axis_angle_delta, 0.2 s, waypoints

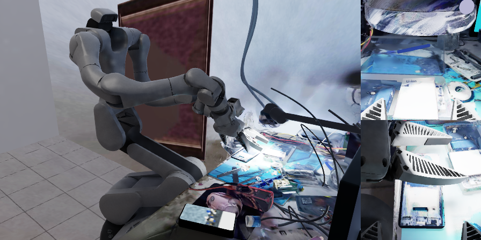R 371 -59 81, 19 54 -82, 95 -32 1, 94. L 463 51 55, 90 -14 -42, -16 -99 0, 79. Base. Camera 577 -1188 604, -35 87 -34, 93 38 0

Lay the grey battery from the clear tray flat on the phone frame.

right position: 0.0 0.0 0.0; rotation: -0.62 -0.71 0.34 0.1; gripper: 9.4
left position: 1.3 -0.2 -0.3; rotation: -0.03 -0.10 -0.99 0.3; gripper: 8.0
base: 0.0 0.0 0.0
